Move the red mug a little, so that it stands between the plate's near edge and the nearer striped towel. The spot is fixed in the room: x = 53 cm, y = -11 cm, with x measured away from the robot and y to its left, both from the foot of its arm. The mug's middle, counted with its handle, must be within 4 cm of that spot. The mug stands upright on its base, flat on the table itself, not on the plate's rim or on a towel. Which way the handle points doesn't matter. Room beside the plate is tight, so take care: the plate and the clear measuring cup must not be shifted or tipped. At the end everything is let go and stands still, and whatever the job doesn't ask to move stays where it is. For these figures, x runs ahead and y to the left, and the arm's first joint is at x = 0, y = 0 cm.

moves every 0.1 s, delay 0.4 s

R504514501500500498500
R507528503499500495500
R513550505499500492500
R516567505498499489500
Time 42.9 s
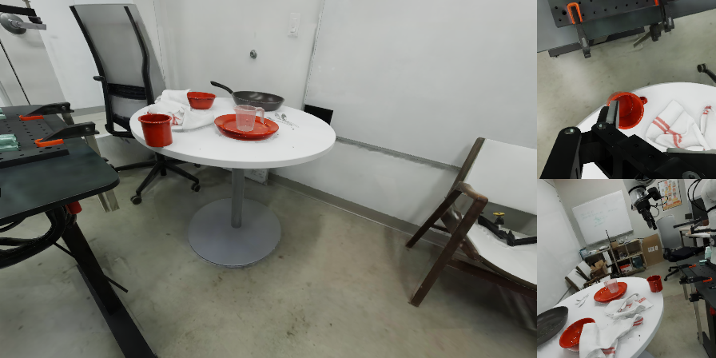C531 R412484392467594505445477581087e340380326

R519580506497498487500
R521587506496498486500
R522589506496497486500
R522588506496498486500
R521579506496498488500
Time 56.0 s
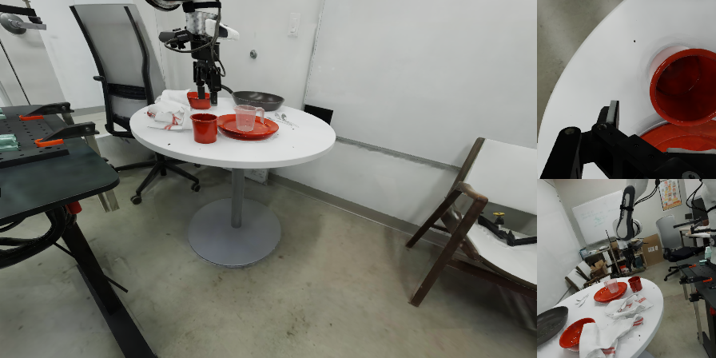C531 R461542415500600500440500580086e389394376

R502539503501500500491
R504532505
R506524507
R507517508503500499500
R507513508503500499500
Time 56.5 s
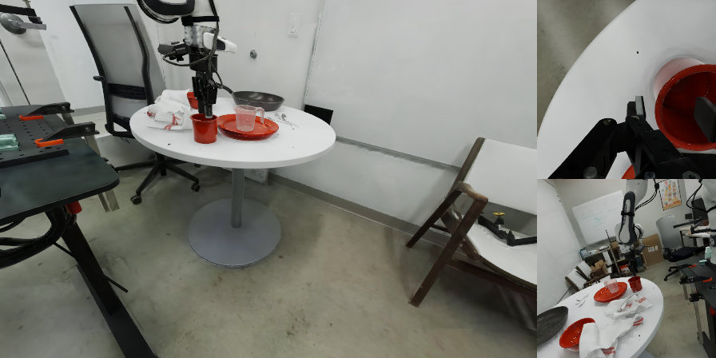C531 R459550413499600498440501580048e392398379

R507510507503500499500
R507508506503500500500
R506508506503500500460
R506507506503500500460
R506507507503499500460
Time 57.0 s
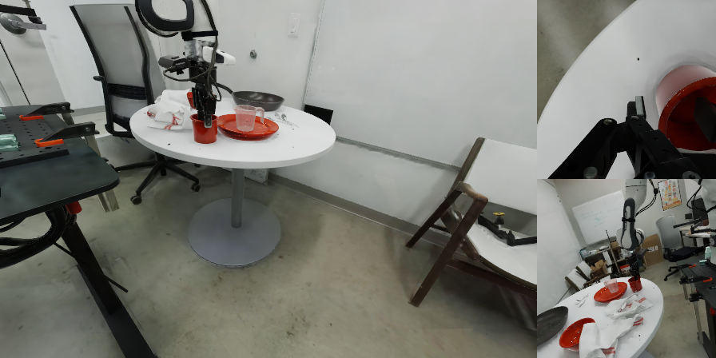C531 R458556413500600497441502580047e395401382

R506507507503499500465
R506507507503499500474
R505506505502499500483
R503506503501500500487
R502506502501500500487
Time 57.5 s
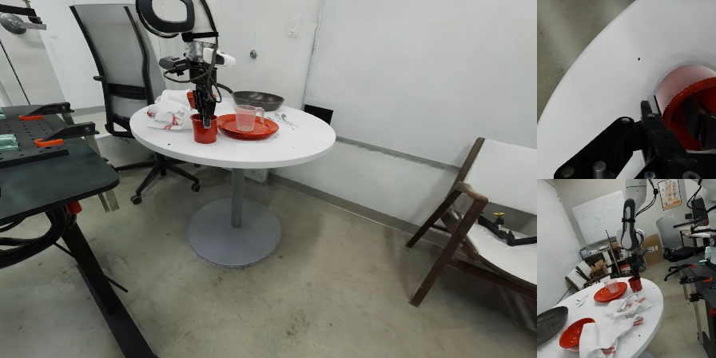C531 R459557413500600498441502581021e396402382

R501506502500500499487
R500506501
R500506501
R500506501
R500506501
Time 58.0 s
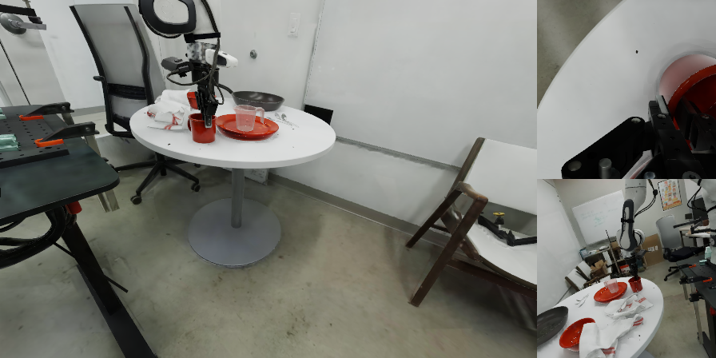C531 R460557414499600500440500580013e397402381

R500506501
R500506501
R500506501
R500506501
R500501500
R500496500
R499489501
R499482502
R499483506
R497485509
R496487508
R495492505
R496495502
R496498500
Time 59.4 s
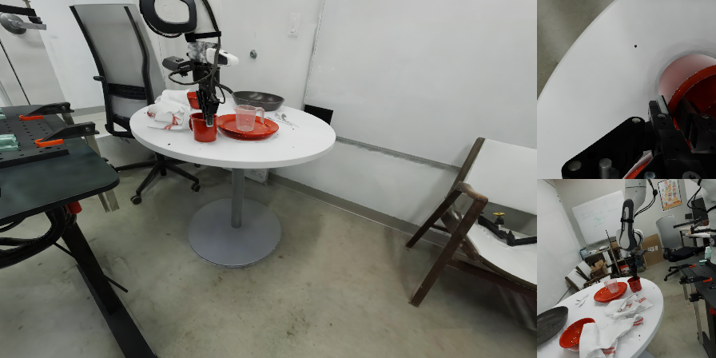C531 R461557415500600501440500580012e397402381

R497499499
R498499500
R498498500
R498498500
R498498500
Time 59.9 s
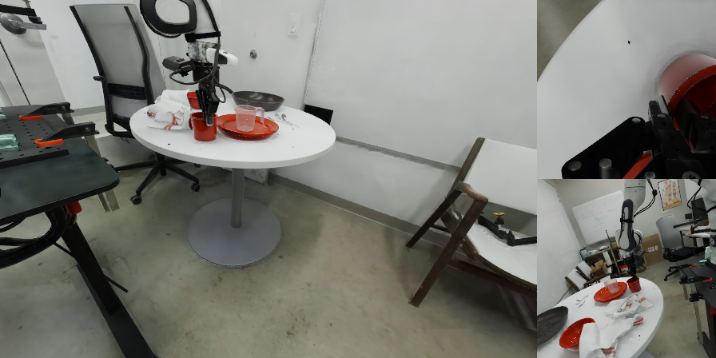C531 R460557417500600501439500579012e396403382

R498498500
R498498500
R498498500
R498498500
R499498500
R499498499
R500498498
R500498497
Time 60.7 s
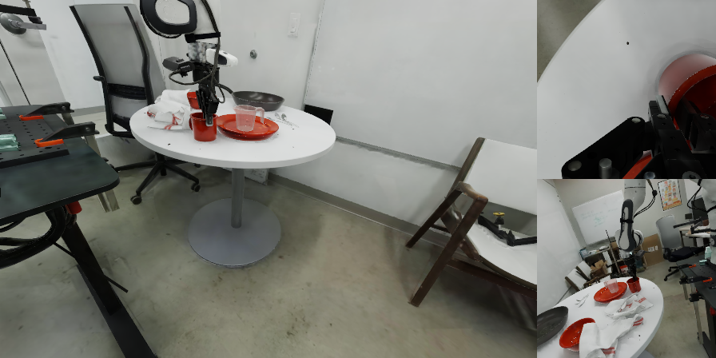C531 R460557418500600501440500580012e396403382

R500499497
R500499497
R500499498
R500499498
R500499498
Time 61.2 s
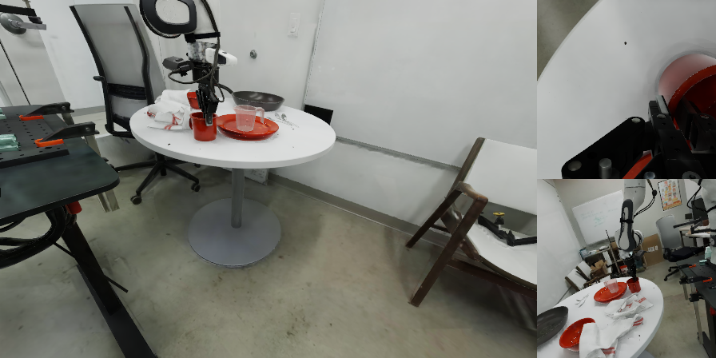C531 R460557418501600500441500581012e396403383

hold
hold
R499499499500500501540
R499499499500500501540
R500499499500500500540
R500498501501500500540
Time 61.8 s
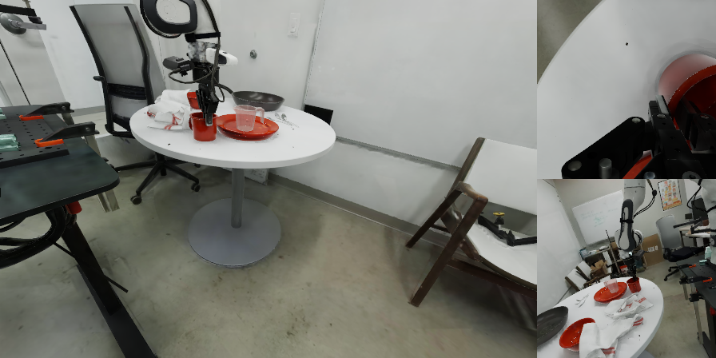C531 R460557418500600500441501580012e396403383

R500489502501500500540
R500480502501500500540
R500463502501500500539
R499449501501500500531
R497438500501500500522
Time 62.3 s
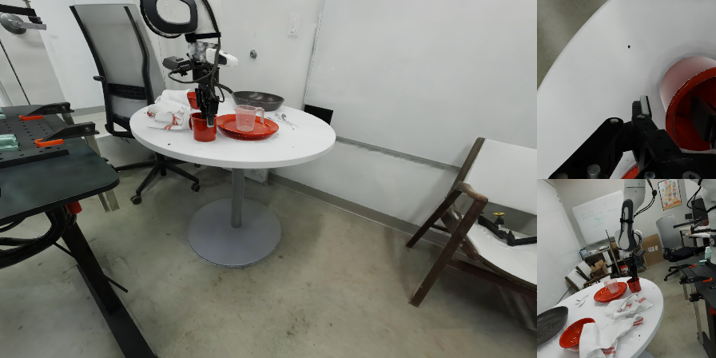C531 R460557417500600499441501580044e396402382

R494433499500500500513
R491441499500500500505
R489452499
R489472499
R490487498
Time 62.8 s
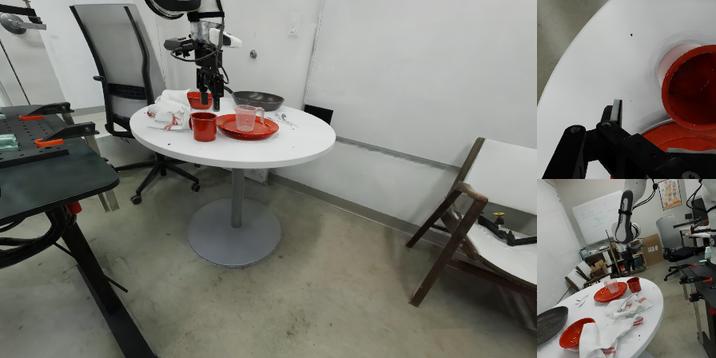C531 R462543418500600500440500580085e391396378

R492497498
R493501499
R494501500
R495500501
R496500501
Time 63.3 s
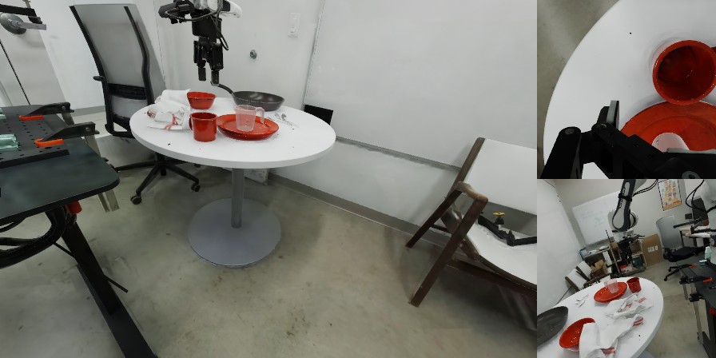C531 R461529418500600500440500580087e383389371

R498499501
hold
hold
hold
hold
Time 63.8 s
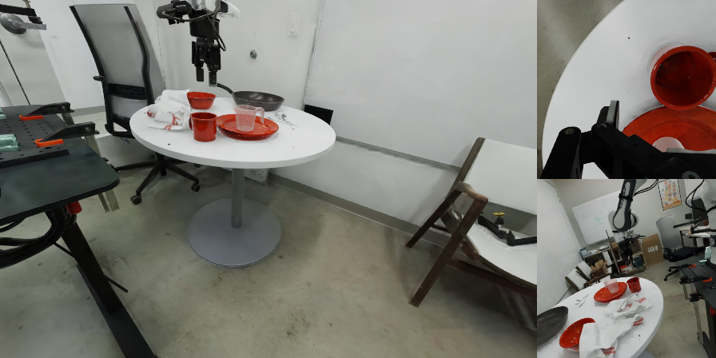C531 R460529417499600499440500580087e383389371

hold
hold
hold
hold
hold
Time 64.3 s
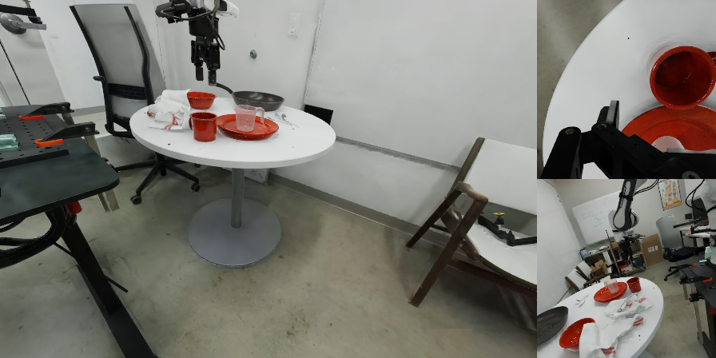C531 R459529417499600499440500580087e382388371

hold
hold
hold
hold
hold
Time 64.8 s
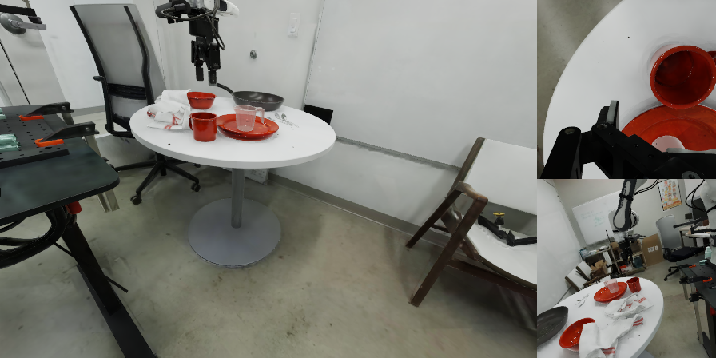C531 R459529417500600500440500580087e382388371

hold
hold
hold
hold
